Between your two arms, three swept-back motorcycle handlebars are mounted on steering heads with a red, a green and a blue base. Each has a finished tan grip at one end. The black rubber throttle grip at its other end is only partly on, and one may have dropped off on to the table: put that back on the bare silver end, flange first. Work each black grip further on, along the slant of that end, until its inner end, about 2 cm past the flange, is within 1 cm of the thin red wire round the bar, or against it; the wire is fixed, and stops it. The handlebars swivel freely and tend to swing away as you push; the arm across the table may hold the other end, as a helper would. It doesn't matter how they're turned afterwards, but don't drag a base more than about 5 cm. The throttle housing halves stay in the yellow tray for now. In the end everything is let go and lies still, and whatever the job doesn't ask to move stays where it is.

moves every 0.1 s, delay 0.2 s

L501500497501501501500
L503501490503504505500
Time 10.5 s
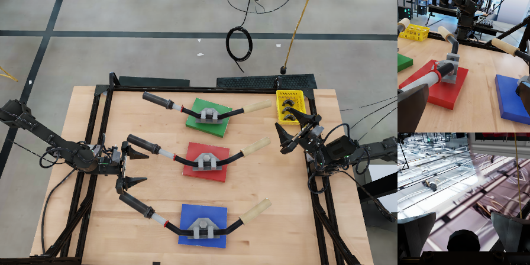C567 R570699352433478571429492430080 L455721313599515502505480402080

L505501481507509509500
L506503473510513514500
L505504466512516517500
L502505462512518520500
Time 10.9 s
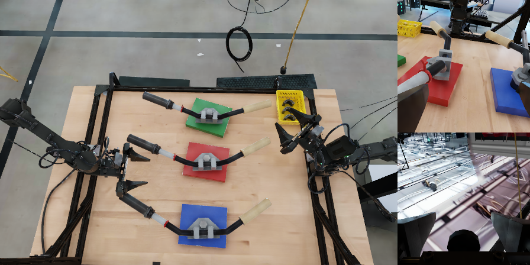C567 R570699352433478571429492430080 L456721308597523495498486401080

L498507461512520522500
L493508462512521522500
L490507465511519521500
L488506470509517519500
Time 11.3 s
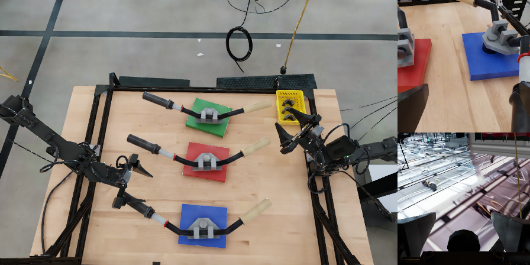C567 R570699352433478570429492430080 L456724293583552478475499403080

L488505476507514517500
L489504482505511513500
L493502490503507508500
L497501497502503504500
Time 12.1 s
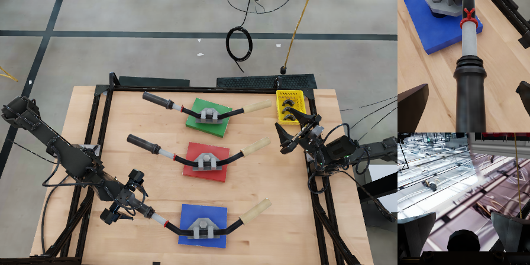C567 R570699352433478570429492430080 L450726280555577468450500414080

L502505500500499499477
L503510500499499499477
L503513500499499499485
L502513499
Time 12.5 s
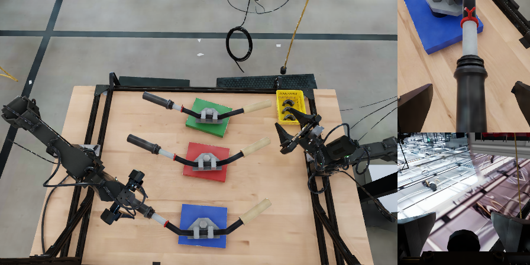C567 R570699352433478570429492430080 L450727280555577468450500413072

L502511500
L500511500
L500510500
L500511500
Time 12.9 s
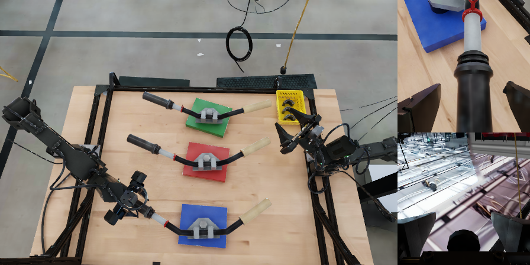C567 R570699352433478570429492430080 L451732280556576468451500413057

L500511500
L500510499
L500507499500499500460
L500505500500499500460
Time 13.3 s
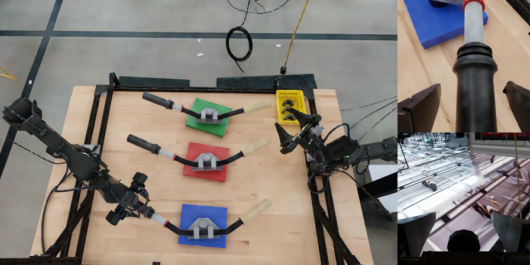C567 R570699352433478570429492430080 L451736280556576468451500413057

L499503500500500500460
L499502501500500501468
L500502501500500501468
L500502500500500500468
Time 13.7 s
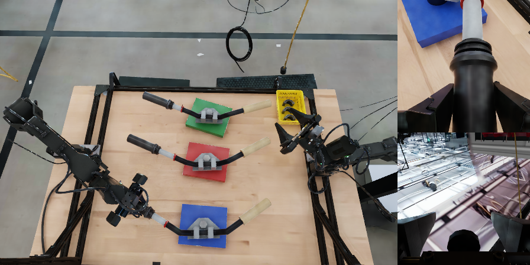C567 R569699352433478570429492430080 L451737280557576468451500413033

L502498499
L503495498
L508495497
L511497495
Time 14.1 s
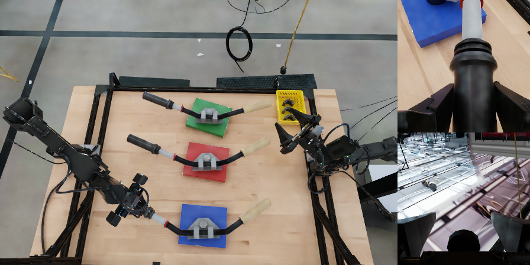C567 R569699352433478570429492430080 L451737279556576468451499413033

L512498494
L512498493
L512497493
L500500500500500500490
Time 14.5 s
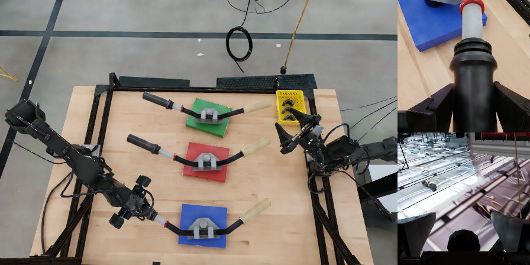C567 R569699352433478570429492430080 L454737278555577468451499413033

L500500500500500500490
L501498499
L501499498
hold
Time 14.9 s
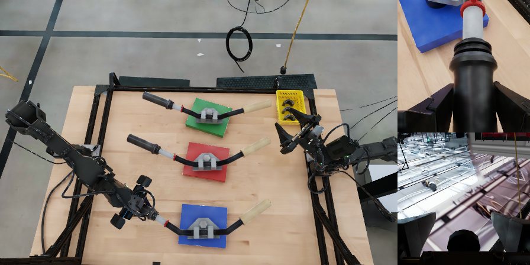C567 R569699352433478570429492430080 L455737278555578469450500413033

hold
L503497498500500500505
L506495497
L508497496
L511497494
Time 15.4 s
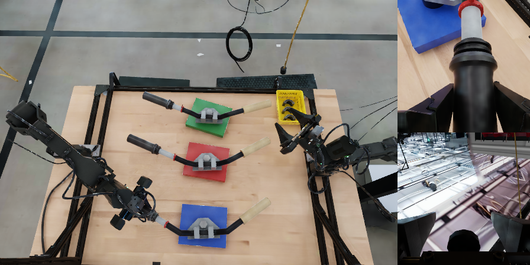C567 R569699352433478570429492430080 L455737277554578468450499413033

L512497493
L513496493
L512497494
L513497493
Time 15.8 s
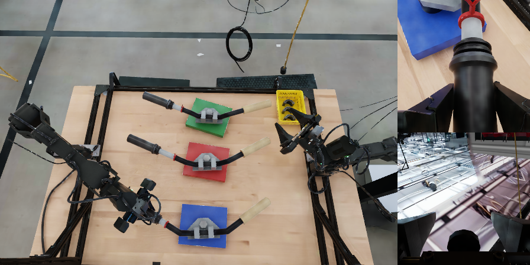C567 R569699352433478570429492430080 L458737275553579469450499413033

L511498494
L508499496
L505499498499500499540
L503499499499500499540
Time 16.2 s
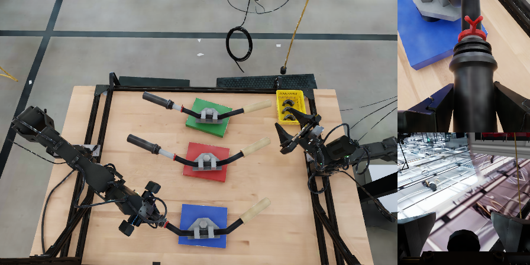C567 R569699352433478570429492430080 L462737273553579469450499413033

L501492499500500499538
L499487500501500500518
L499474501500500500506
L499465501
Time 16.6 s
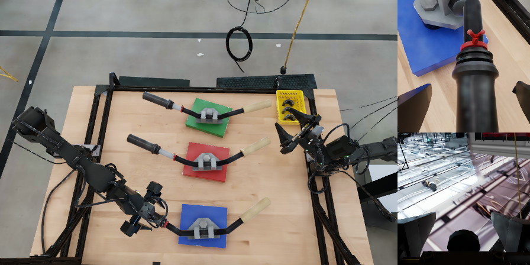C567 R569699352433478570429492430080 L464735272555577468451499413076

L501461517501499501500
L503462532502499502500
L504462542503499503500
L503462541503499503500
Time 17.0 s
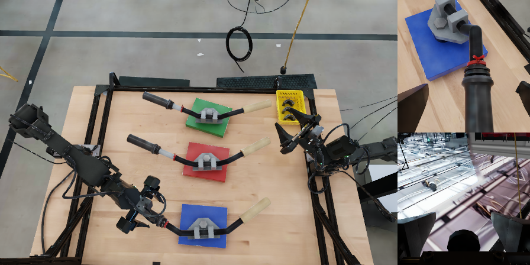C567 R569699352433478570429492430080 L464721276555578469452499412079

L504460540502499502500
L504461540502499502500
L502477523
L500493508
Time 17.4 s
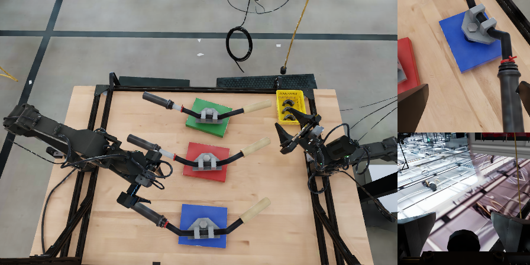C567 R569699352433478570429492430080 L467705293553580473453500412079

L499501498
L500501500
hold
hold
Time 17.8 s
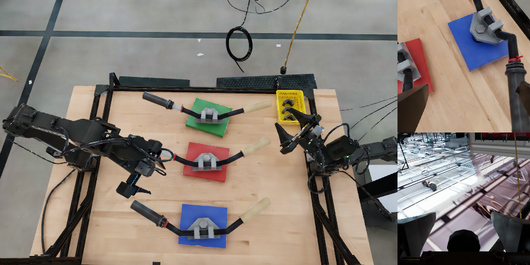C567 R569699352433478570429492430080 L467701296552581473453501412079

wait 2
L500502504
L500507513
L499514526501499501500
L496519537
L493524545501498501500
L489527549
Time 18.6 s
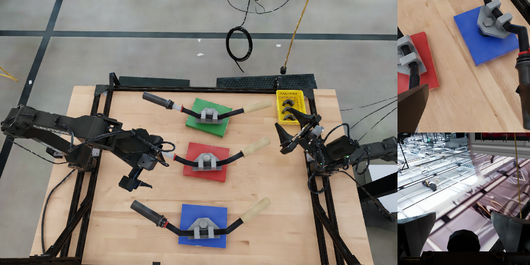C567 R569699352433478570429492430080 L467705304551582474454500411079

L484527549499497499500
L481527546498497499500
L479525541498497497500
L479522534499498496500
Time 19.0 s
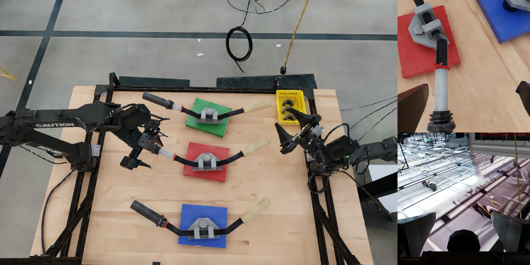C567 R569699352433478570429492430080 L461716323552582475457499410079

L481519526499498496500
L485514518499498497500
L491508511500498497500
L497502504
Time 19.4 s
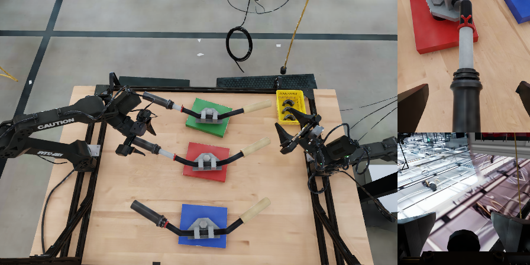C567 R569699352433478570429492430080 L454724335557578475461499408079

hold
hold
hold
hold
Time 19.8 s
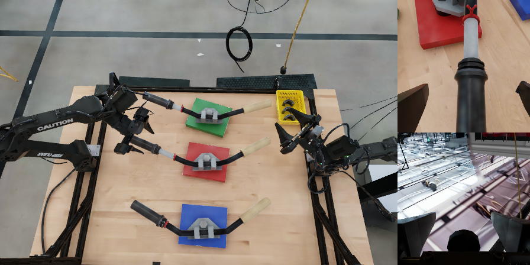C567 R569699352433478570429492430080 L452726337559577475462500408079

L500505501499500500477
L500509500499501500477
L500510500500501500485
L501509500
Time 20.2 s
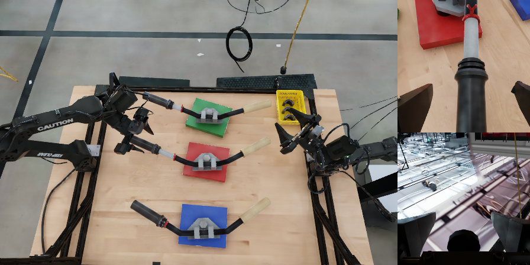C567 R569699352433478570429492430080 L452726337559577475462499408065

L500509500
L501508500
L500506501
L500507500
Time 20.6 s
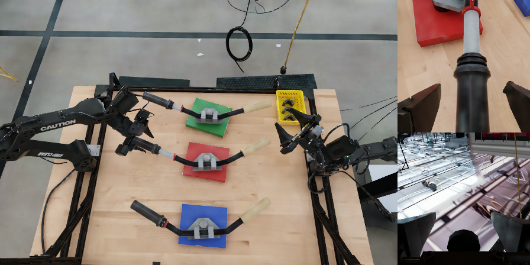C567 R569699352433478570429492430080 L452730337559577475461499408057

L500506500
L500507500
L500504500
L500504500
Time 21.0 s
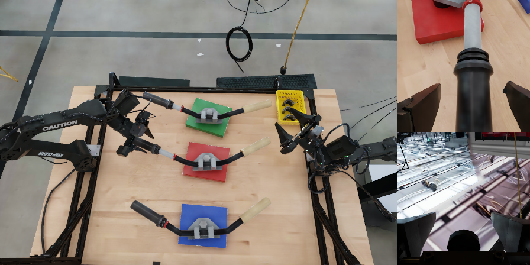C567 R569699352433478570429492430080 L452732337559577475461499408057

L500505499
L500505499
L500505500
L500504500
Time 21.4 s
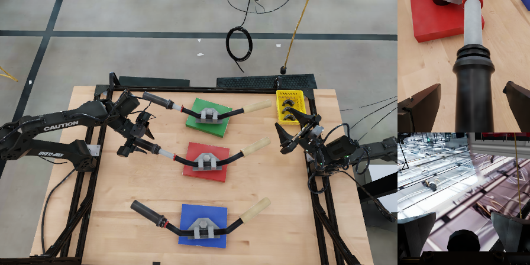C567 R569699352433478570429492430080 L452734337559577475461499408057

L500504500
L500505500
L500506500
L500505500
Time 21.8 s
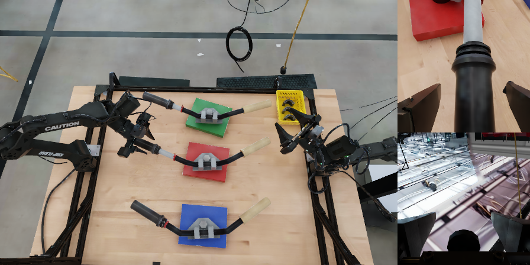C567 R569699352433478570429492430080 L452735337559577475461499408057

L500504499
L500503500500500500460
L500504500500500500460
L500503500500500500460
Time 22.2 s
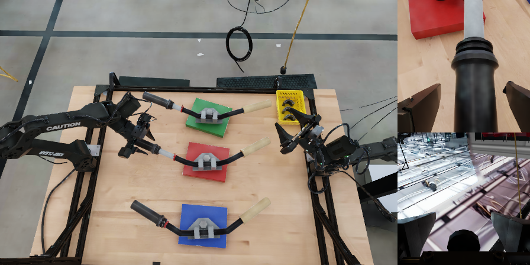C567 R569699352433478570429492430080 L452737337559577475461500408051

L500502499499500500468
L499502499500500501468
L499502499500501501469
L500502499
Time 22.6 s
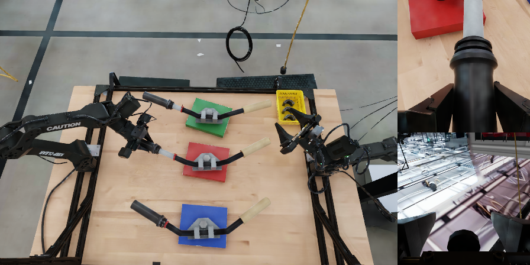C567 R569699352433478570429492430080 L452737337559577475461499408033

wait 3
L502499499500500500505
L504497498
L506497497
L506498497
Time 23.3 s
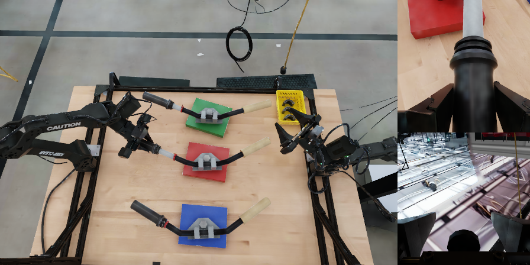C567 R569699352433478570429492430080 L452737337559577474461499408033

L506499498
L506499499
L506498498
L505498498
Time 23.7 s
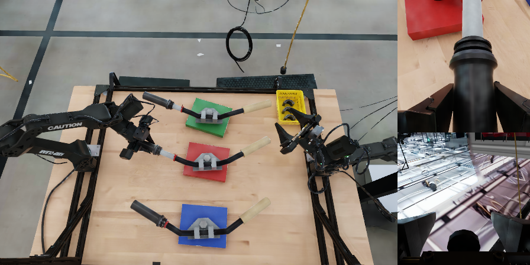C567 R569699352433478570429492430080 L454737336558578474461498408033

L505498498
L506499499
L506498499
L505498499
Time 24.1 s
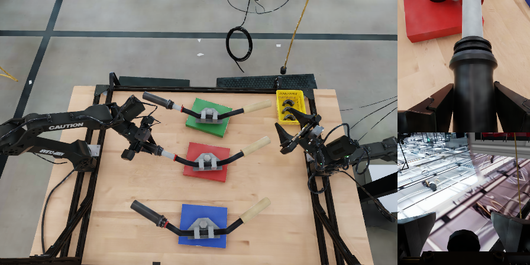C567 R569699352433478570429492430080 L455737335557578474461498408033

L506498498
L506499498
L505498499
L503498499
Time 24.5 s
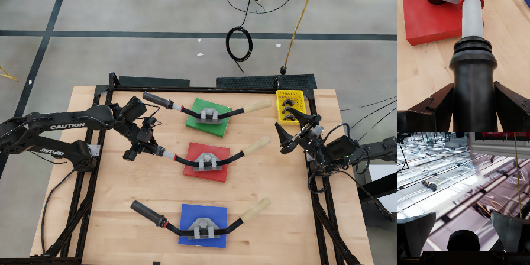C567 R569699352433478570429492430080 L457737335557578474461498408033

L502498500
L502498500
L502498500
L502499500
L502499500
L501498500
L501498500
L502498500
L504497500
L506497499
L510497496
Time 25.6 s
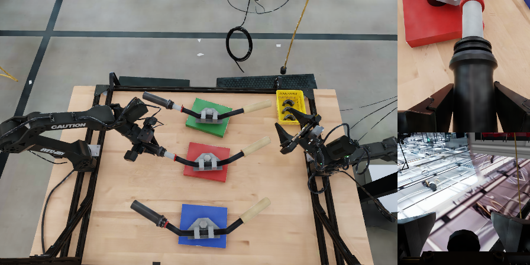C567 R569699352433478570429492430080 L458737334557578474461499408033

L512498495
L514498495
L514497495
L513498494
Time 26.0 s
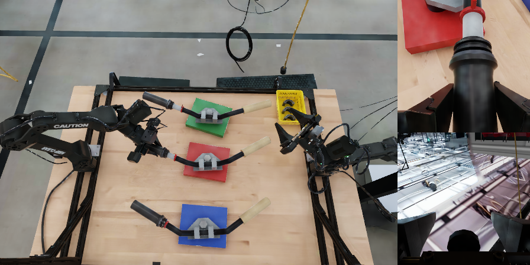C567 R569699352433478570429492430080 L461737333557578475461499408033

L513498494
L511500496
L509500498
L505500499500500499540
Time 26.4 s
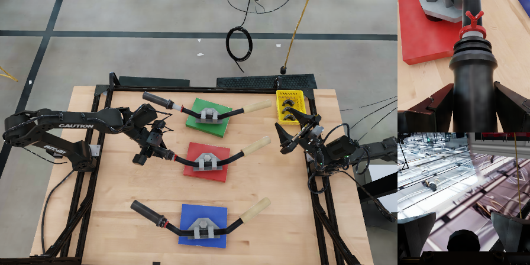C567 R569699352433478570429492430080 L466737331557578475461499408033

L503499499500500499540
L501493499500500500537
L498488499500500501517
L498470500500500501506
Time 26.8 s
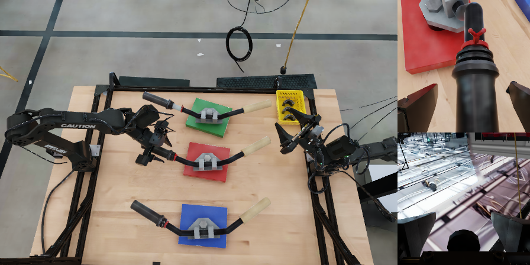C567 R569699352433478570429492430080 L469736330559577475461500408068

L498457500
L498470500
L498491500
L499503500
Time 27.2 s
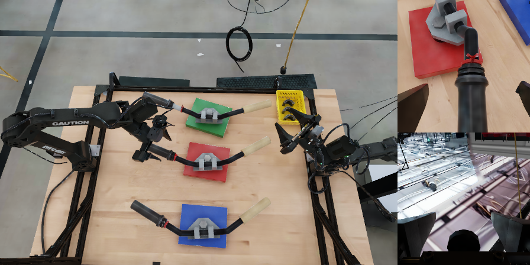C567 R569699352433478570429492430080 L468724330558577474461499408079

L499502500
L499502500
L499502500
hold
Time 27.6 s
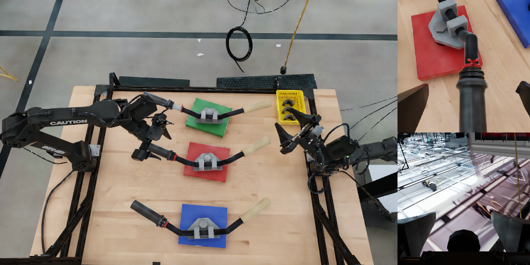C567 R569699352433478570429492430080 L469722330559577475461500408079

hold
L500500504
L503500514501500501500
L505500530
L506499544502500502500
L504500555
L501500563501500501500
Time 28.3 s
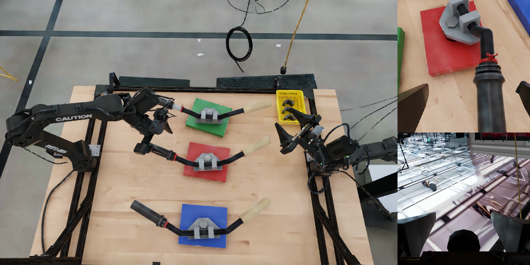C567 R569699352433478570429492430080 L470723338557578476461500408079

L495502568
L490502569500499499500
L485502565
L483504556500499498500
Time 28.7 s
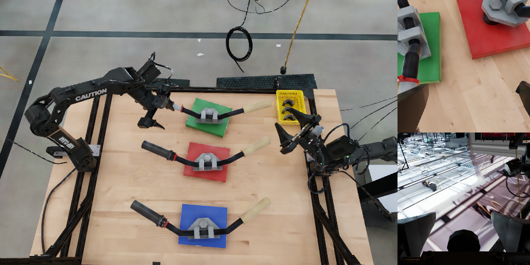C567 R569699352433478570429492430080 L469723364556579476461500408079

L484504543500499497500
L490502526
L496501511
hold
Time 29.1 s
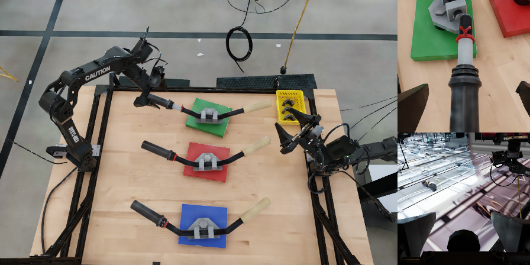C567 R569699352433478570429492430080 L463725384559577477463500407079

hold
hold
hold
L501505500499500500477
L501511500499500500477
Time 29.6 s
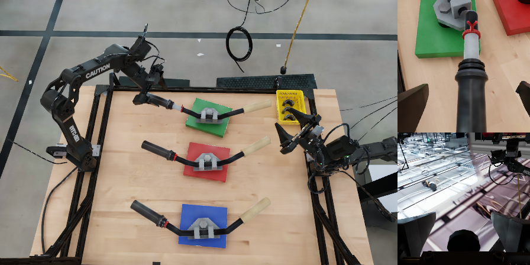C567 R569699352433478570429492430080 L463725385560577476463500407079

L500515499499500500485
L500516499
L500516500
L500515500
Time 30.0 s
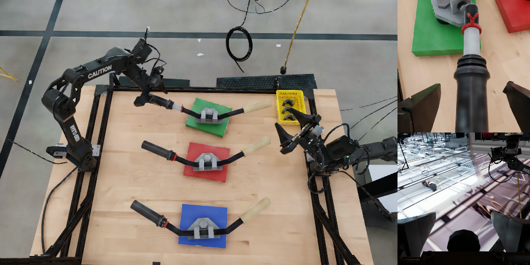C567 R569699352433478570429492430080 L463729385560576476463499407057

L499515501
L500516500
L500511500500501500460
L499507499500501501460
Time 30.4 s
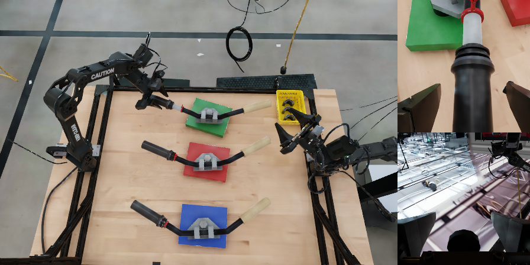C567 R569699352433478570429492430080 L463735385560576476463499407057

L499502500500500500460
L500501500500500500468
L499501500500500500468
L500501500500500500469
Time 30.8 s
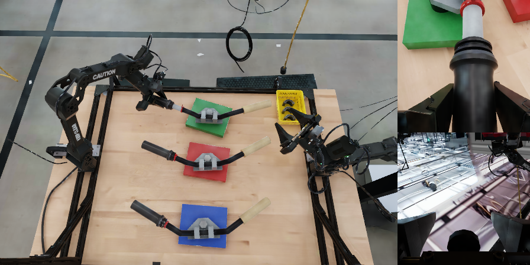C567 R569699352433478570429492430080 L463737385560576475462499407033

L502498499
L504494498
L508495496
L512497495
L515497494
L515497495
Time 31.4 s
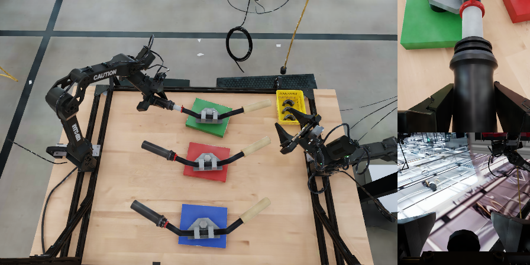C567 R569699352433478570429492430080 L464737384558577475462498407033

L515497495
L515496495
L512498496
L509499497
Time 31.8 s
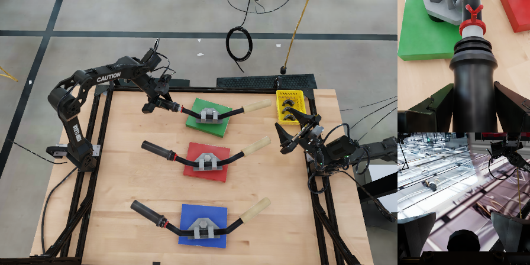C567 R569699352433478570429492430080 L470737382558578475463499407033

L505499499500500499540
L504499499500500499540
L503492500500500499540
L500485500500500500524
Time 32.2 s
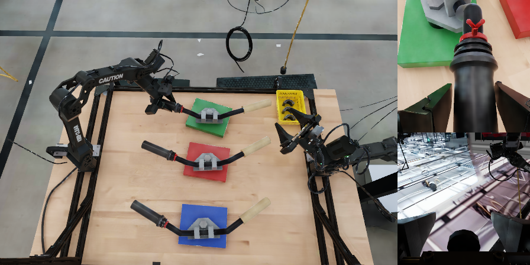C567 R569699352433478570429492430080 L473737381559577475462499407046

L488472504500500500509
L478460508
L474455511
L473456510
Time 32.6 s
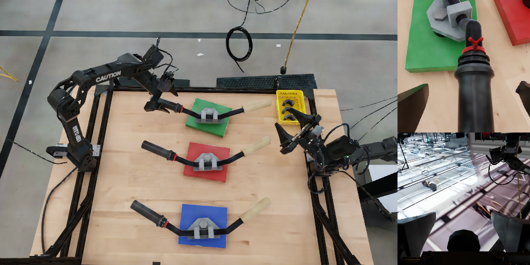C567 R569699352433478570429492430080 L471729382559577476463499407079

L484473506
L495490502
hold
hold
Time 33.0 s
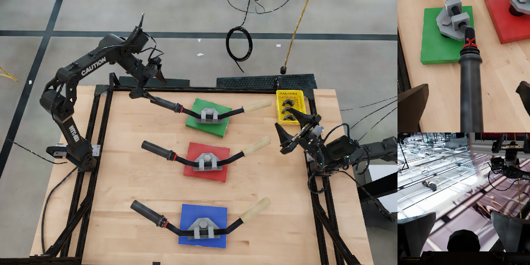C567 R569699352433478570429492430080 L462715385560576475462499407080

hold
hold
hold
hold
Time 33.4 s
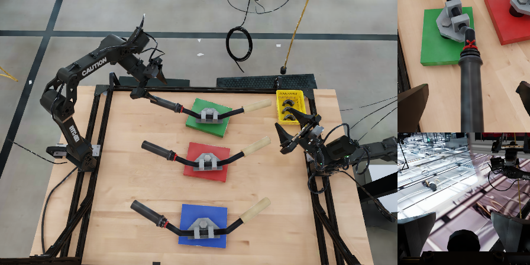C567 R569699352433478570429492430080 L463715385560576475462499407080

hold
hold
hold
hold
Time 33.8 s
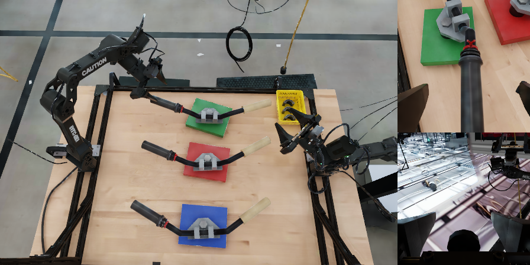C567 R569699352433478570429492430080 L463715385560576475462499407080

hold
hold
hold
hold
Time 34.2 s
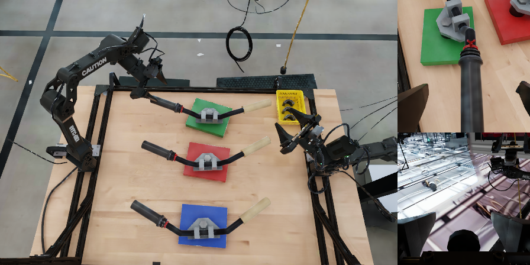C567 R569699352433478570429492430080 L463715385560576475462499407080

done
